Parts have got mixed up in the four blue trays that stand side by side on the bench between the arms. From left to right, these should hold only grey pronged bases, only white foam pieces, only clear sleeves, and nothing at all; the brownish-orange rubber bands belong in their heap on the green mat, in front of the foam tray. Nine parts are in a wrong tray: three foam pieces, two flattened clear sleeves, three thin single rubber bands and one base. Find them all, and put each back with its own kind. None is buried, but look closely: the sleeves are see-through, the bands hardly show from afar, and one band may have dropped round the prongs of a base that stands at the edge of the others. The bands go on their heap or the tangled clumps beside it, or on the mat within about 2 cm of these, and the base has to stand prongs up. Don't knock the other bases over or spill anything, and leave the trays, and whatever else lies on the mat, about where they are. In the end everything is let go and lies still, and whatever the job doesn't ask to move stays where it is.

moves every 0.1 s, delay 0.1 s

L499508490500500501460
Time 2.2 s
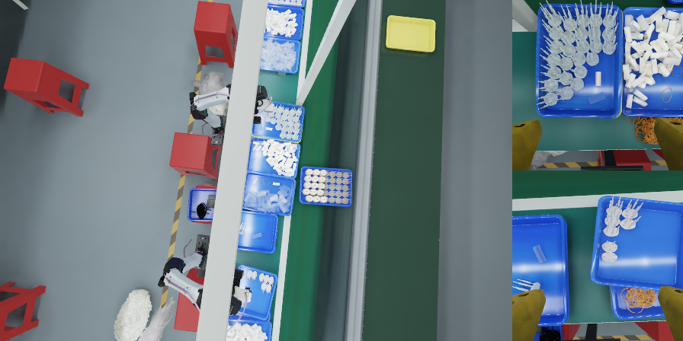C584 R487792140549587494488501401094 L511796362545589494489498401094

L498516481500501501460
L496528466501502504460
L496532459501502505471
L497536451502502507481
L498540449502501509495
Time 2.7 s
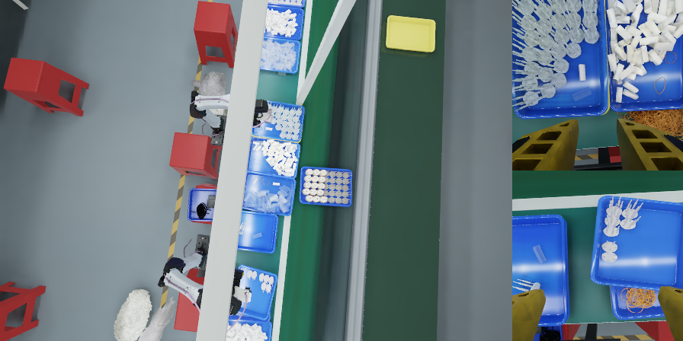C584 R487792140549587494488501401094 L509806350537592492481499402030

L498545446503501511500
L499549446504501513500
L499551446505501514500
L498550446505502514500
L497550448505502513500
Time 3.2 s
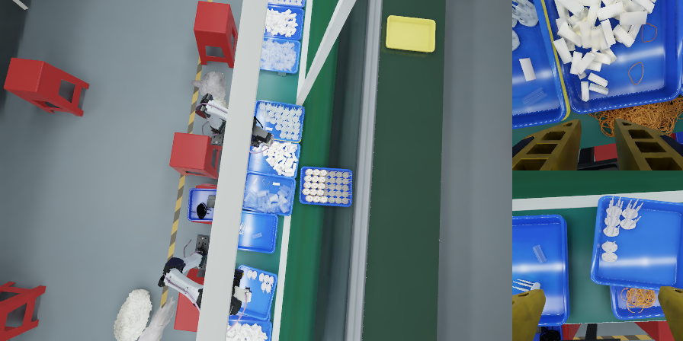C584 R487792140549587494488501401094 L506824326519598493471499404027

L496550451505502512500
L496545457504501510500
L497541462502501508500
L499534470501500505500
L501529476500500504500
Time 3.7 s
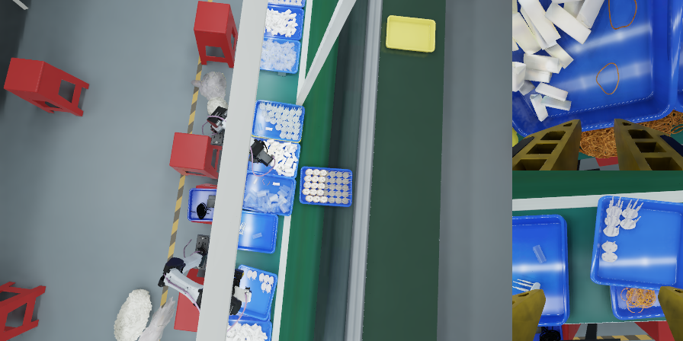C584 R487792140549587494488501401094 L504845308502600501465502406027

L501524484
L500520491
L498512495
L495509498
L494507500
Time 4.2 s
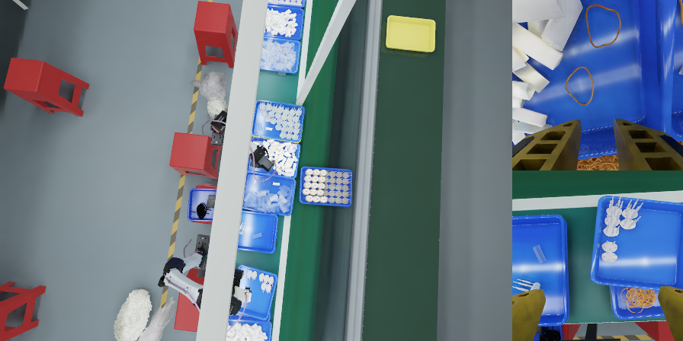C584 R487792140549587494488501401094 L506852303503600499465500407027

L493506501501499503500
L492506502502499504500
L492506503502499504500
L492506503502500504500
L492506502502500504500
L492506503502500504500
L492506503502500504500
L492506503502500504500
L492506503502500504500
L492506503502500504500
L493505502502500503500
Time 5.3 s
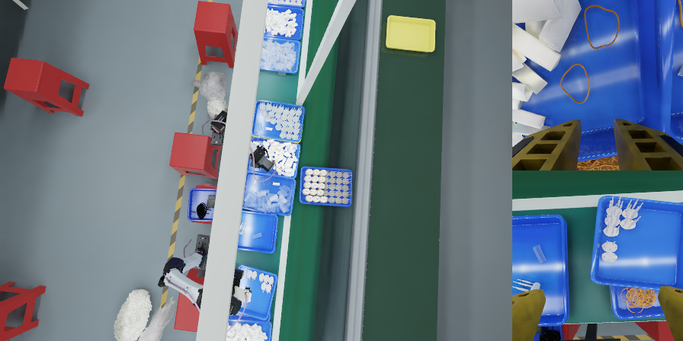C584 R487792140549587494488501401094 L506853303503600499465500406027

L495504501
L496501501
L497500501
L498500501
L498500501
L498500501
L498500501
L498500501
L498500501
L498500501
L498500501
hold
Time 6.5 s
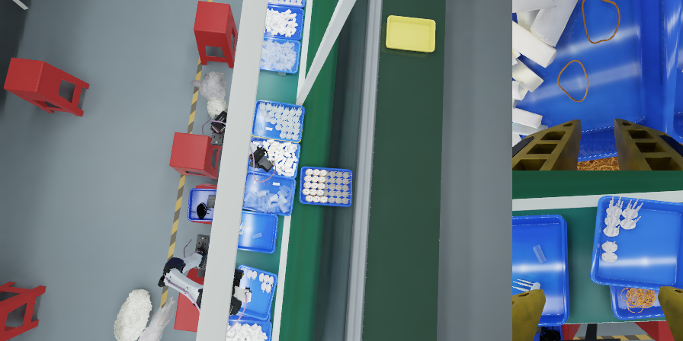C584 R487792140549587494488501401094 L505854303501600500465500406027

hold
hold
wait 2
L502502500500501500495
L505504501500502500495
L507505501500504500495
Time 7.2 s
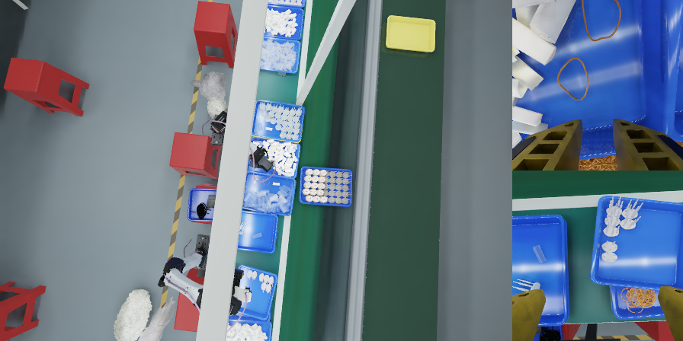C584 R487792140549587494488501401094 L505854303500600500465500406024

L509505501500504500500
L510505501499506499500
L512505500498506498500
L514505500498507498500
L513506500498506498500
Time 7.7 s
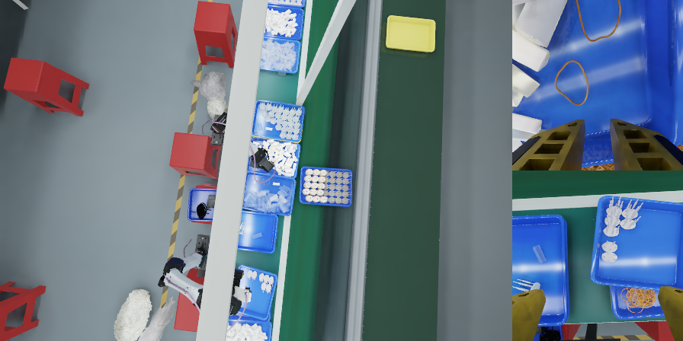C584 R487792140549587494488501401094 L505857303499600501460501408021

L512507500499506498500
L511507499498506498500
L511508500498505498500
L511508501498505498500
L509509501499503499500
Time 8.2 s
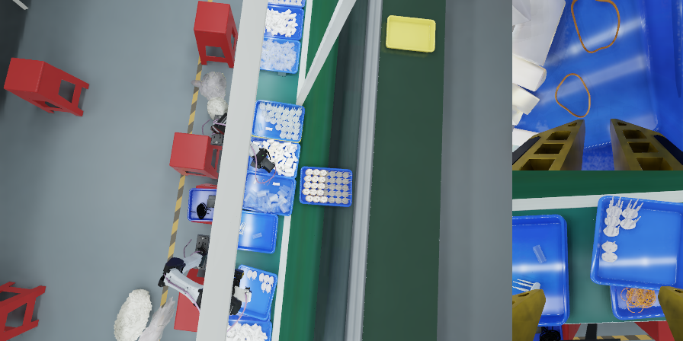C584 R487792140549587494488501401094 L507860303499600501455500411021

L508509500499503499500
L508510500
L507508500
L507508501
L507509501
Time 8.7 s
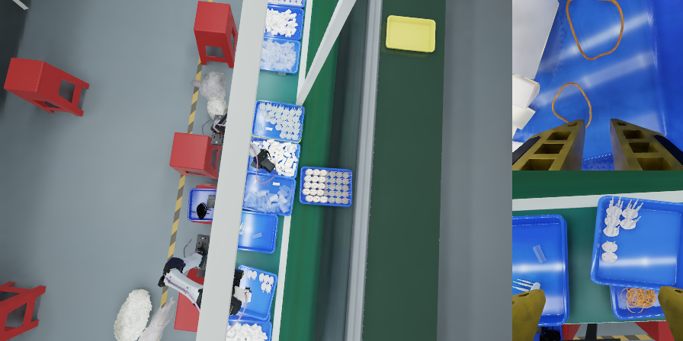C584 R487792140549587494488501401094 L507863304498600501453501412021

L507509501
L507510500
L507510500
L507509500
L500500500500500500500
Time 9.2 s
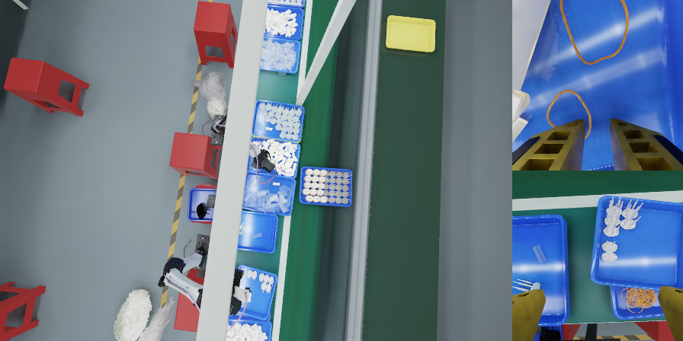C584 R487792140549587494488501401094 L507866304498600501452500412021

L500500500
hold
L503500501
L503500501499500499495
L503500501499500499495
L503500501500500499494
L503500501500500499494
L503500501500500499495
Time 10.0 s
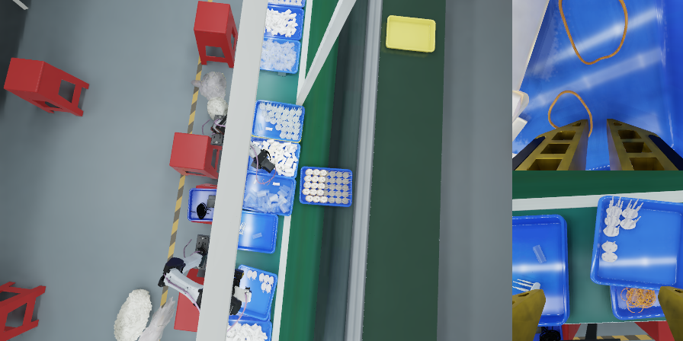C584 R487792140549587494488501401094 L507866304498600501452500412014

L503500501500500499495
L503500501500500499495
L503500501500500499495
L503500501
L503500500
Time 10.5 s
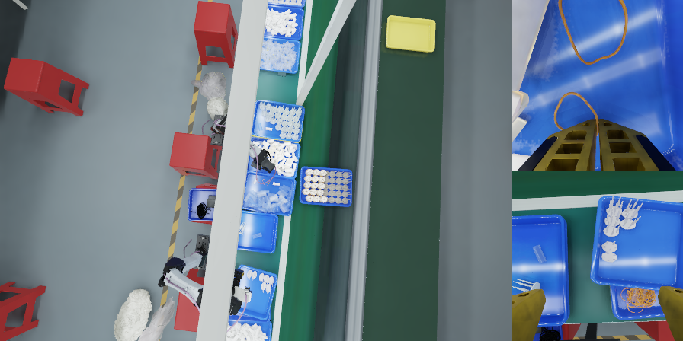C584 R487792140549587494488501401094 L507866304498600501452500412001

L502500500
hold
L501492499
L501484499
L501470499
L503457498
L504451497
L502449499
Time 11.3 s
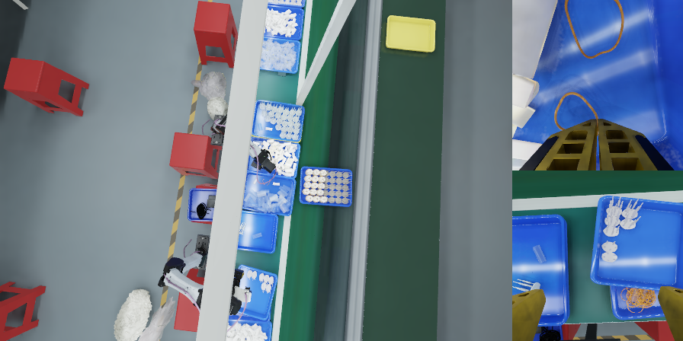C584 R487792140549587494488501401094 L508861303497600502452501412001

L499461501
L497474502
L497484502
L499486501
L501486500
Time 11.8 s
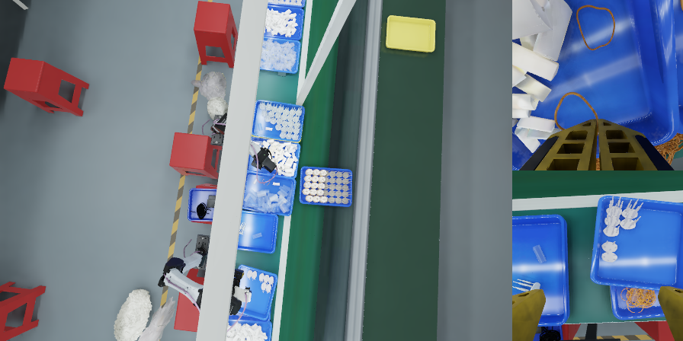C584 R487792140549587494488501401094 L508853303497600502452501412001

L502486499498500498500
L502487499498500498500
L502487498497500497500
L503486498497500497500
L503486498497500497500
L503487498498500497500
L503487498498500497500
L503487498498500497500
L503486498497500497500
L503487498497500497500
L503487498497500497500
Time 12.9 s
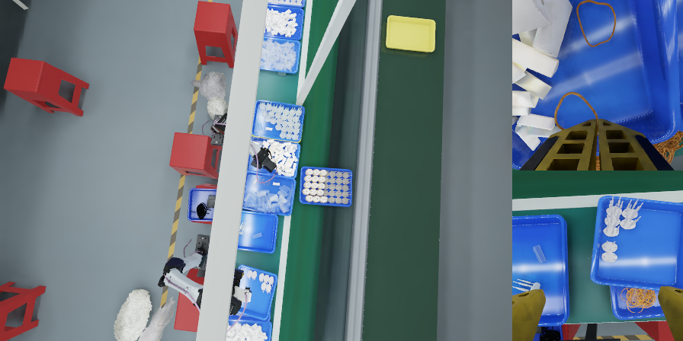C584 R487792140549587494488501401094 L507853304496600503452501412000

L503488498498500497500
L503489498498500498500
L503489498498500498500
L503489498498500498500
L503490498498500497500
L503490498498500497500
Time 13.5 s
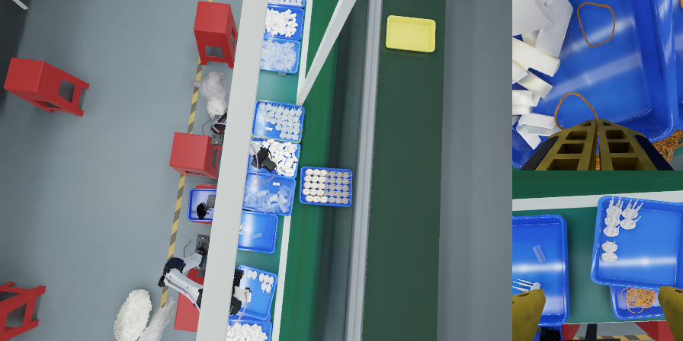C584 R487792140549587494488501401094 L507852304497600503452501412000

L503491499
L502492498
L502492498
L502493498
L502493498
L490493504
L479493510
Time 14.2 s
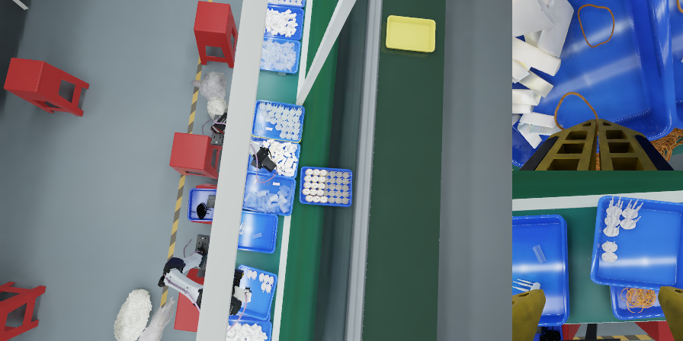C584 R487792140549587494488501401094 L507851304497600502452500412000

L461494520
L450497524
L445501524
L447505522
L456511518498498498500
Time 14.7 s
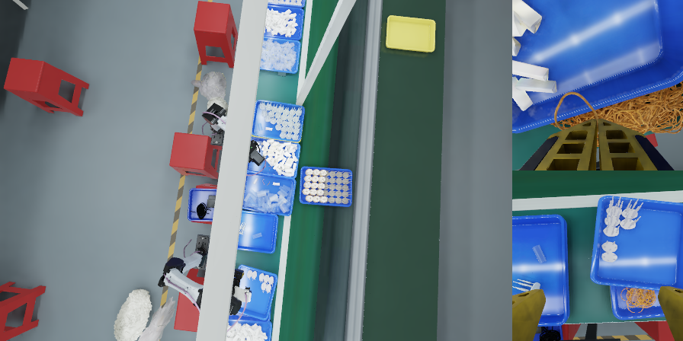C584 R487792140549587494488501401094 L489850314498600502451501413000

L464516515498498498500
L478521508498498498500
L489523502498498498500
L498516497498498498500
L502509495497499498500
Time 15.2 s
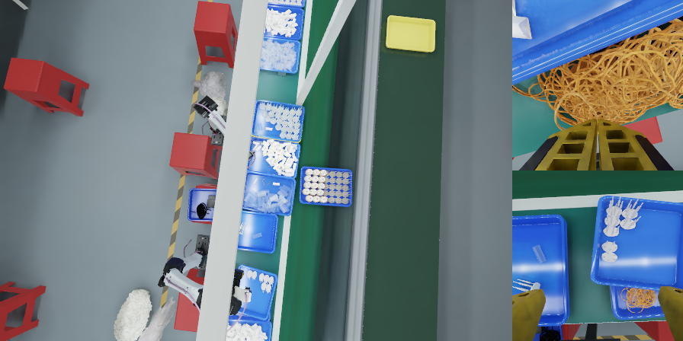C584 R487792140549587494488501401094 L476856320498600502452501412000

L502505495
L500504497
L499504499
L498504500
L498504500
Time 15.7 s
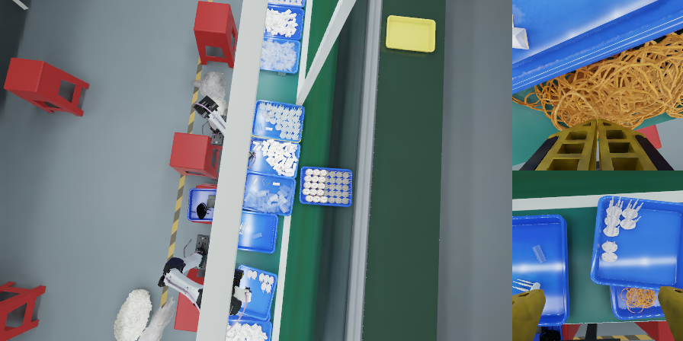C584 R487792140549587494488501401094 L478857319500600500452500412000

L498504500
L498504501
L498504501
L498503500
L499502500
L499502500
L499502500
L499502500
L499502500
hold
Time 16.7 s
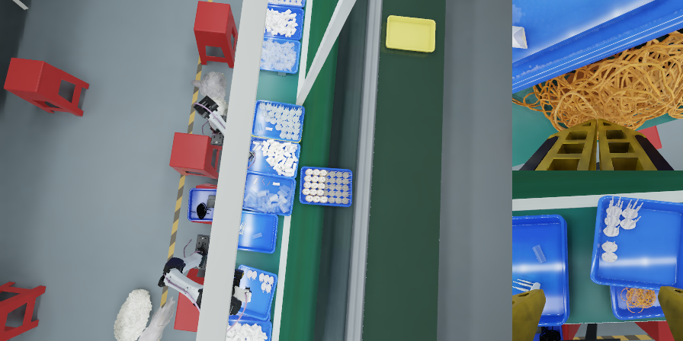C584 R487792140549587494488501401094 L477857319500600500452500412000

hold
hold
hold
L499500499500500500514
L499500500500500500514
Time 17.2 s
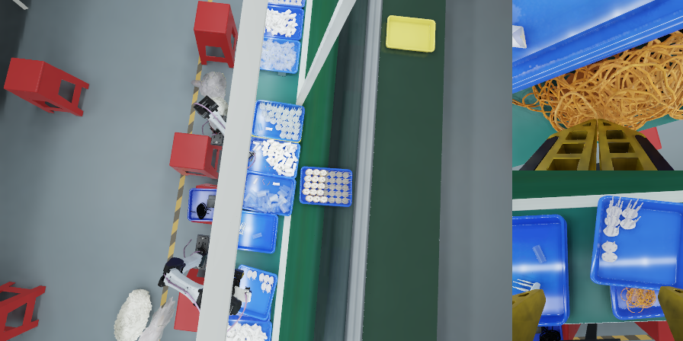C584 R487792140549587494488501401094 L477857319500600500453500412002

L500500500500500500510
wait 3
L504488503500499499500
L508475506500498498500
L525469520499494493522
L541466533498492489522
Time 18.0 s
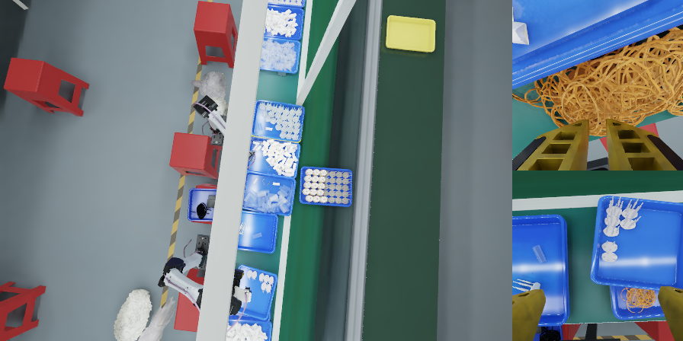C584 R487792140549587494488501401094 L478855320500600499454500411019

L554475548500488484511
L561483555502488481500
L565489554503488478500
L569492553503488476500
L565495548504491478500
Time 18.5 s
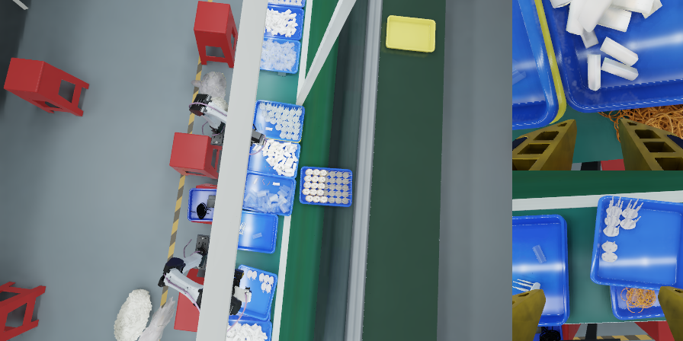C584 R487792140549587494488501401094 L498848339519598500477505403035

L562497544504492479500
L554500536504495484500
L548501531504496486500
L538502523503499490500
L531502517502501492500
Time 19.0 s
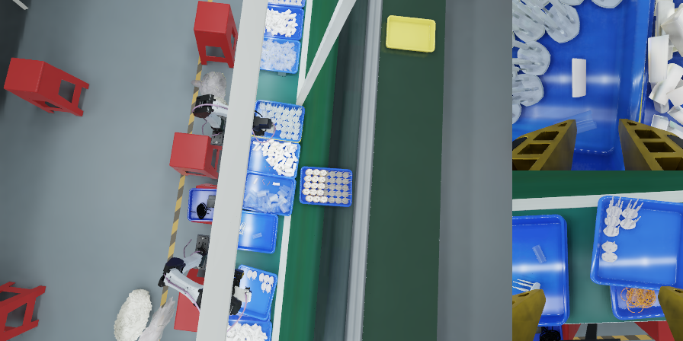C584 R487792140549587494488501401094 L516849355535593506492510401035

L523499510502502494500
L517497505501502495500
L514495502501502496500
L512495502501501496500
L511495503501501496500
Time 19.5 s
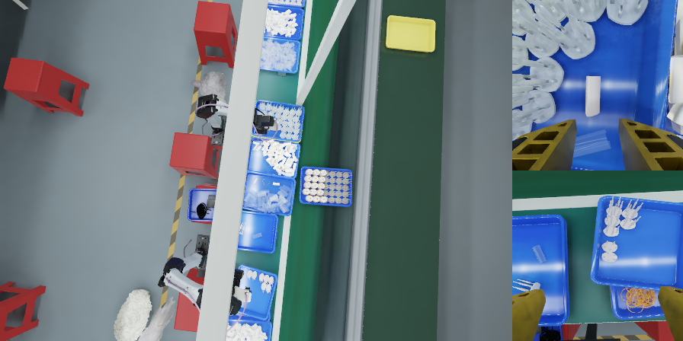C584 R487792140549587494488501401094 L520851358538592508492512401035

L511495503501501496500
L511495502501501497500
L510495502501501497500
L510495502501501497500
L510495502501501497500
L510495502501501497500
L510495502501501497500
L510495502500501497500
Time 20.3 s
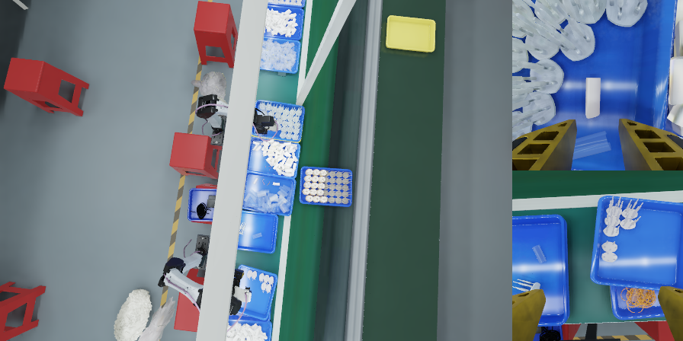C584 R487792140549587494488501401094 L520851358539592508491512401035

L508495502
L505497502
L503498501
L502498500
L502498500
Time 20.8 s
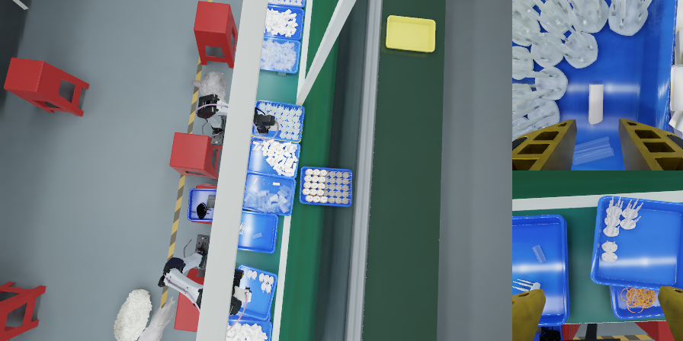C584 R487792140549587494488501401094 L522850358540591508491513401035

L502498501
L502498500
L502498500
L502498500
L502498500
L502498500
L502498500
L502499501
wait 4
L501509502
L501518503500499500500
L500526504
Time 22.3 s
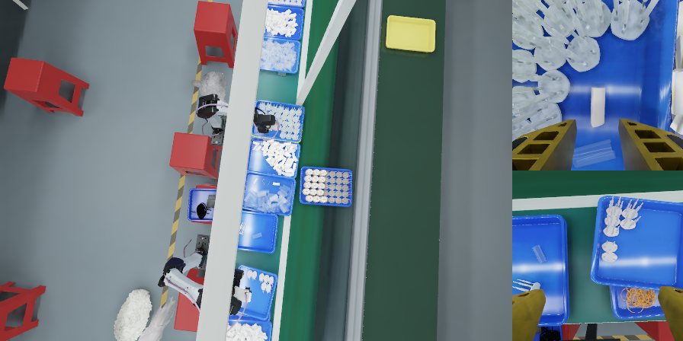C584 R487792140549587494488501401094 L523850359542591508491513401035

L497531503
L496527502
L497520501
L498516501
L496516501
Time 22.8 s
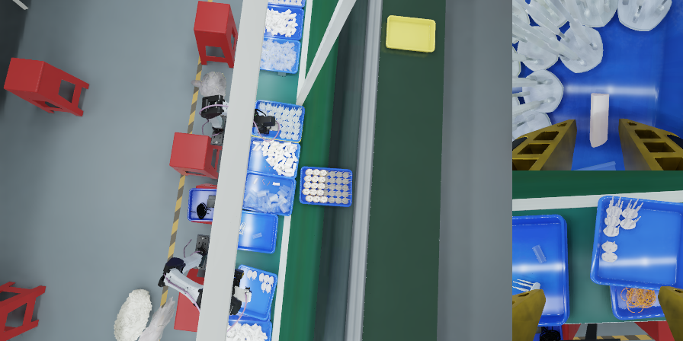C584 R487792140549587494488501401094 L524858360542591509492513401035

L493518500
L490518499
L488518498
L487519498
L487519498493504503495
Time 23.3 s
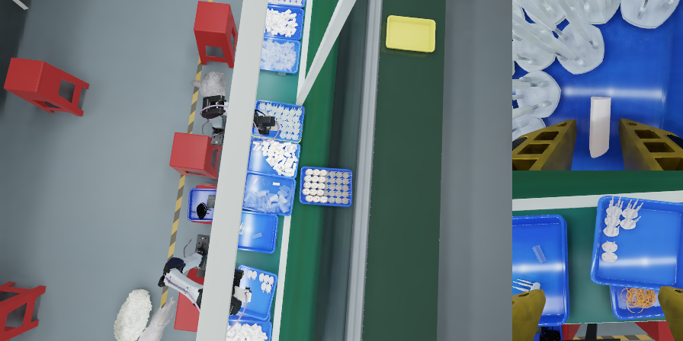C584 R487792140549587494488501401094 L524860360544590509493513401035

L487519498486507505495
L487519498487507506494
L486518497492505506495
L486517498498503506494
L486516499500502506494
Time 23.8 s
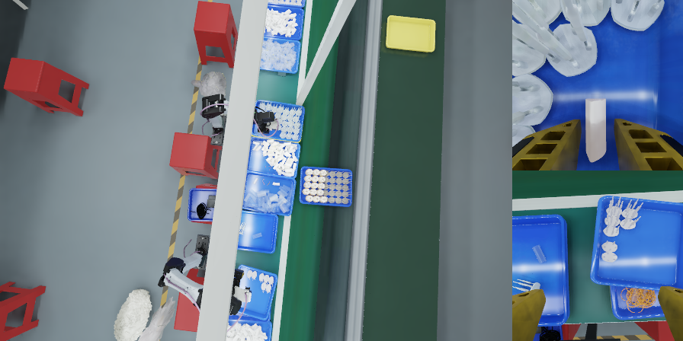C584 R487792140549587494488501401094 L524861360545589495488500401027

L486517500500501506494
L485517501501501506494
L485517501501500506494
L485517501501500507494
L485517501500500507494
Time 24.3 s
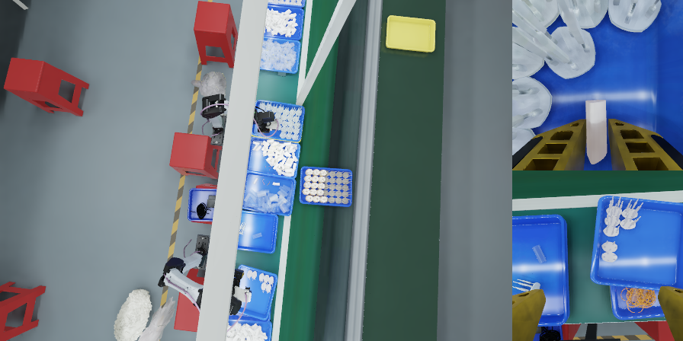C584 R487792140549587494488501401094 L525861359545589494486500401017

L484517501500500507494
L484517501501500507500
L484517500501500507500
L484517500501500507500
L484517500500500507500
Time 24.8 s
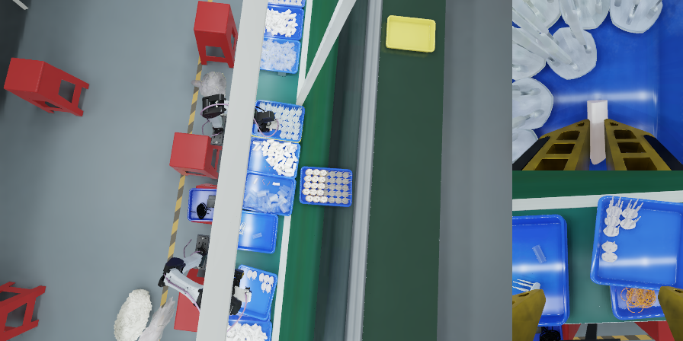C584 R487792140549587494488501401094 L525861360545589494486500401010

L484517500500500507500
L484507500501500507500
L485497500501500507500
L486481500501500507500
L489464500500500506500
L493449500500500503500
L493445499
L488454499500500505500
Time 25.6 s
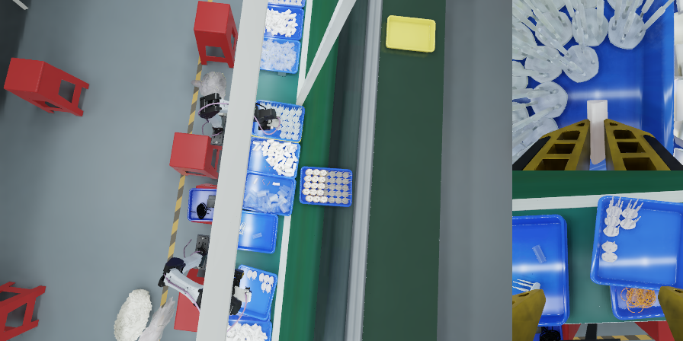C584 R487792140549587494488501401094 L526849360544589494486500401010

L485464499500500507500
L483482499500500507500
L483493499500500507500
L484501499500500506500
L488500499500500504500
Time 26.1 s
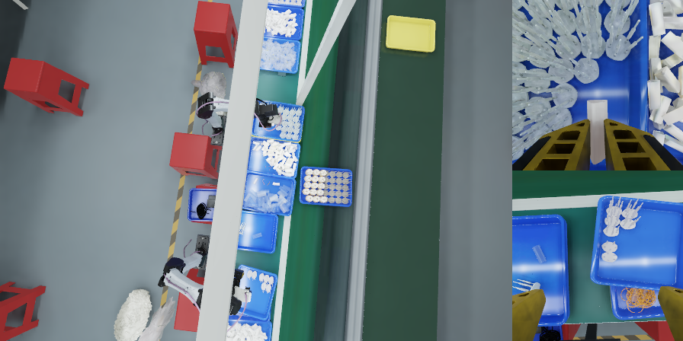C584 R487792140549587494488501401094 L525837360542591494486500401010

L492498499
L494497499
L495497499
L496497500
L497496499
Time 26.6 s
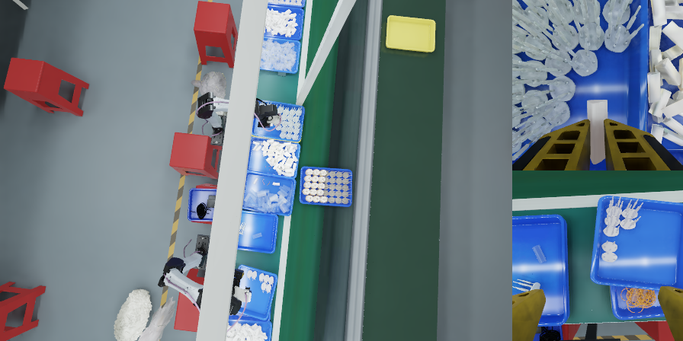C584 R487792140549587494488501401094 L524838360539592494486499401010

L497496499
L497496500
L497496500
L497496499
L497496500
L497496500
L497496500
L497496499
L497496499
L498497500
L498498500
L498498500
L498498500
L498498500
L499498500
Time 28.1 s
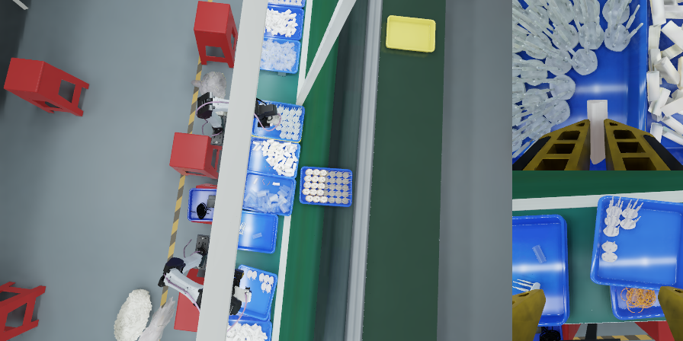C584 R487792140549587494488501401094 L523837360539592494486499401009

hold
hold
hold
L494500488
L488500476
L478501458501500503500
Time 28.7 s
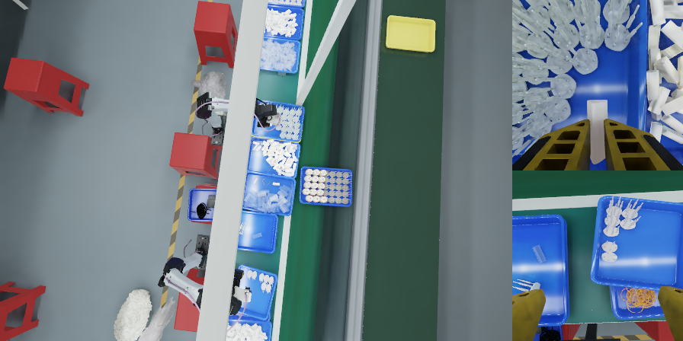C584 R487792140549587494488501401094 L523836359540591495486500401009

L469506445500499506500
L461514438501496511500
L457520438501494513500
L457530441502492514500
L459538445503490514500
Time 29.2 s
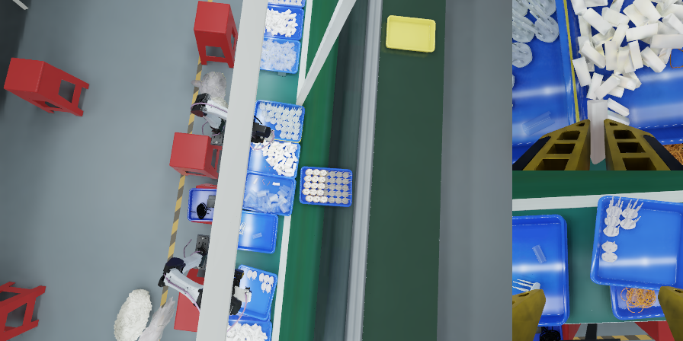C584 R487792140549587494488501401094 L512835332536593491478499402009

L467552458504489514500
L473561469505490513500
L483562485504490509500
L492557492503492505500
L497547497501494502500
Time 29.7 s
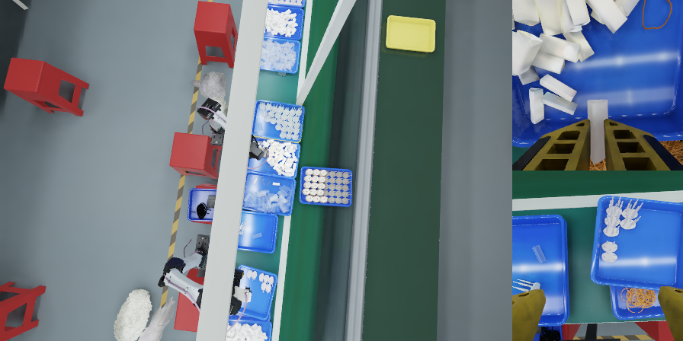C584 R487792140549587494488501401094 L501852316521598496483500402009

L500539498500496501500
L500527499
L499518500
L497513502501498501519
L495513504502498502519
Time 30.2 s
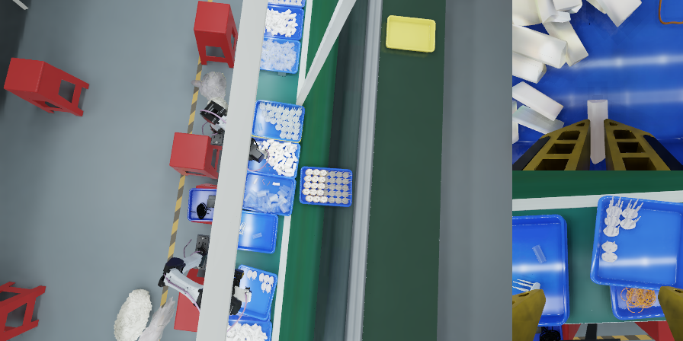C584 R487792140549587494488501401094 L502861314522597495486499401014

L493513505503499503511
L492513506503499503500
L492514506503499503500
L492514506503499503500
L492513506503499503500
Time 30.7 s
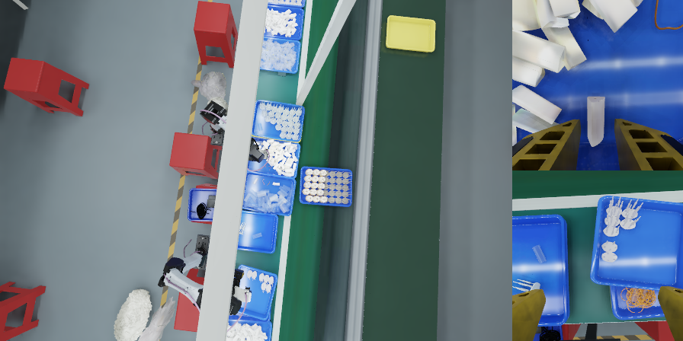C584 R487792140549587494488501401094 L502861314523597495486498401028

L492513506503499503500
L492513506503499503500
L492513506504499503500
L492513506504499504500
L492513506504499504500
L492513506504499503500
L492512506503499503500
L492512506503499503500
L492512506503499503500
L492512506503499503500
L492512506503499503500
L493511505503499503500
L495508503503499502500
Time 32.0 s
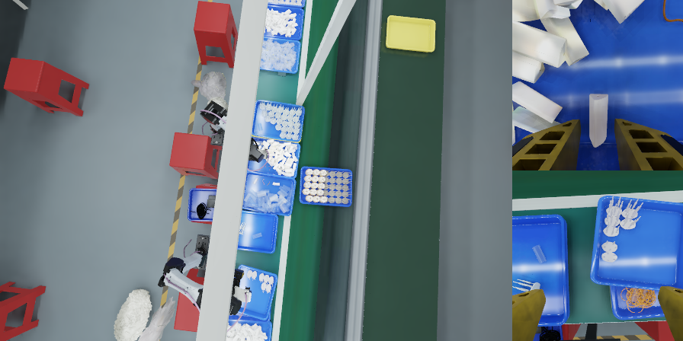C584 R487792140549587494488501401094 L501862315522598496486499401028

L498504501
L498502501
L499502501
L499502501
L499502501
L499502501
L499502501
L499501501
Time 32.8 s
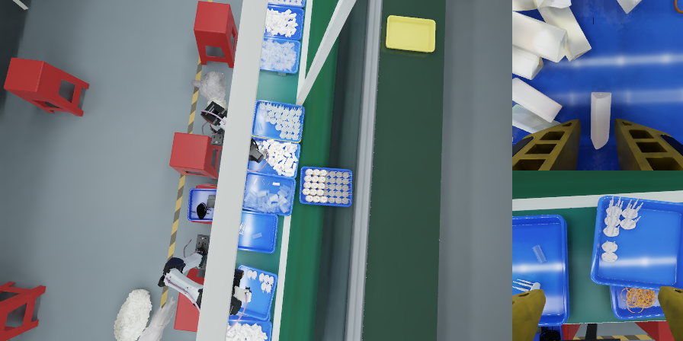C584 R487792140549587494488501401094 L501864315521598497487500401028

hold
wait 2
L499489499500506501500
L500478498500511502500
L504471494500523503500
L509467488499533504500
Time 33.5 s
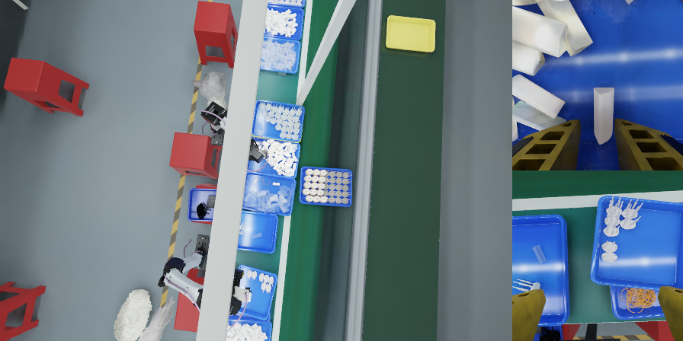C584 R487792140549587494488501401094 L500862316519598499482502402028

L511471485499541505500
L510478486501544506500
L508488487503546507500
L507493487504547508500
L508494487503547507500
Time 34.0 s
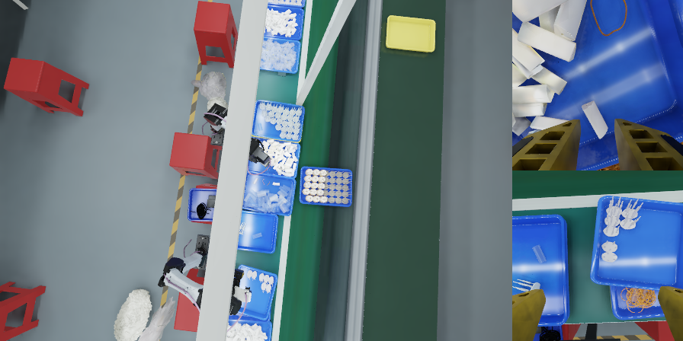C584 R487792140549587494488501401094 L506854310513599494440503420028

L510494486503547506500
L510495486503547506500
L510496485503547506500
L510497484503547505500
L510497484504547505500
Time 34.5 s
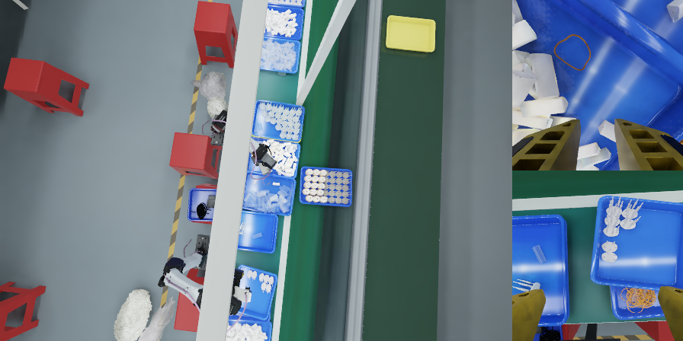C584 R487792140549587494488501401094 L512853304505600496407503463028

L512498482504546504500
L513499480504545504500
L509503484503533503500
L506506490502521503500
L501504497501511503500
